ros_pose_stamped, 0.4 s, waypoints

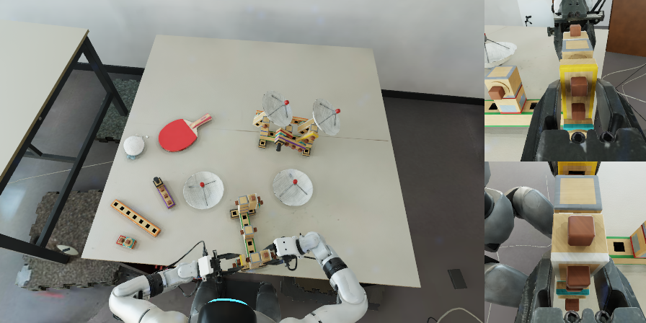R 222 -89 105, -23 83 -51, 96 27 0, 31. L 200 -6 124, 27 -96 -1, -96 -27 1, 31. Camera 65 -12 1050, 47 2 -88, 6 -100 1
right_pose: {position: {x: 0.2218, y: -0.0894, z: 0.1048}, orientation: {x: -0.527, y: -0.692, z: -0.297, w: 0.394}}
right_gripper: {position: 0.0314}
left_pose: {position: {x: 0.2001, y: -0.0063, z: 0.1237}, orientation: {x: 0.569, y: -0.428, z: 0.558, w: 0.427}}
left_gripper: {position: 0.0308}

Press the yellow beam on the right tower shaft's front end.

right_pose: {position: {x: 0.2217, y: -0.0893, z: 0.1048}, orientation: {x: -0.527, y: -0.692, z: -0.297, w: 0.394}}
right_gripper: {position: 0.0000}
left_pose: {position: {x: 0.1995, y: -0.0088, z: 0.1236}, orientation: {x: 0.568, y: -0.427, z: 0.557, w: 0.430}}
left_gripper: {position: 0.0000}
